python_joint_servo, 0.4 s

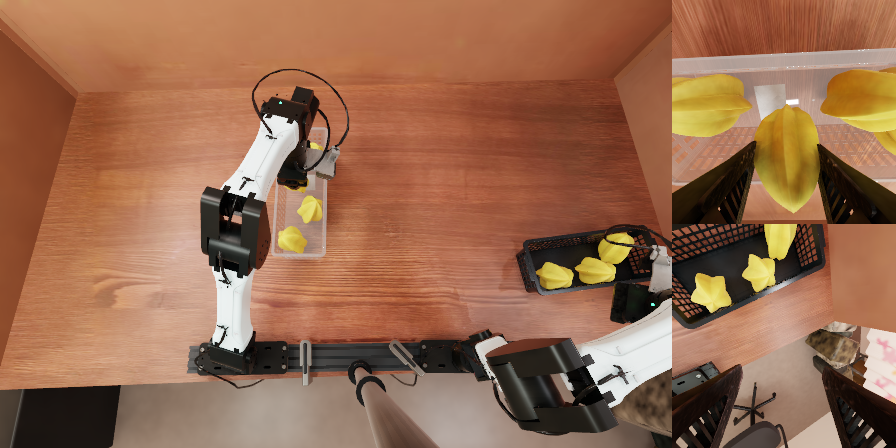R joints -68 75 74 -70 8 -53, 75 -519 215, -1 -35 -94, -31 -89 34, 81. L joints -17 131 115 -76 -4 78, 424 137 86, 0 9 -100, -100 7 1, 60. Camera 30 25 896, 31 1 -95, -1 -100 -2
right.servo_j([-1.194, 1.316, 1.296, -1.215, 0.145, -0.921])
right.gripper.move(0.081)
left.servo_j([-0.296, 2.290, 2.007, -1.320, -0.074, 1.355])
left.gripper.move(0.060)

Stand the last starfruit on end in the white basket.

left.servo_j([-0.293, 2.356, 2.023, -1.326, -0.090, 1.359])
left.gripper.move(0.052)
